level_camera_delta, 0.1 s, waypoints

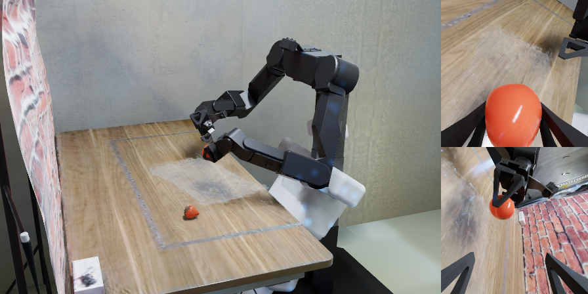R -70 621 1877, 3 15 -99, -40 -91 -15, 83. L -38 660 1738, -50 56 66, 63 -28 72, 56. Camera 792, 0 34 94, 100 0 0

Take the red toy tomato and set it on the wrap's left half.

R501497503499500500501 L514509487477503491459
